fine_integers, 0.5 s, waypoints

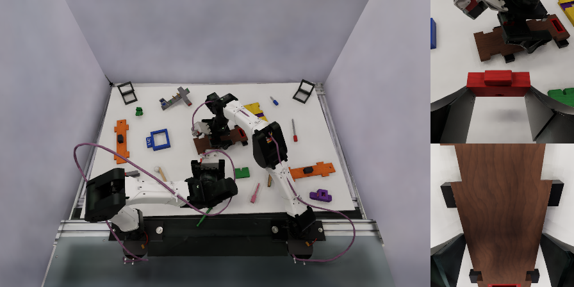R 401 -21 22, -8 25 -97, 95 32 0, 93. L 218 29 136, 97 2 -26, 2 -100 0, 63. Camera -184 -1 961, 51 1 -86, 0 -100 -1
40068,-2053,2249,-17080,-23723,-2303,9339,21787,2921,13647,-24799,-331,-19078,6313

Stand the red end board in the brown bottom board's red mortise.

40009,-2094,1857,-17083,-23698,-2189,9400,21787,2926,13641,-24795,-325,-19073,2285
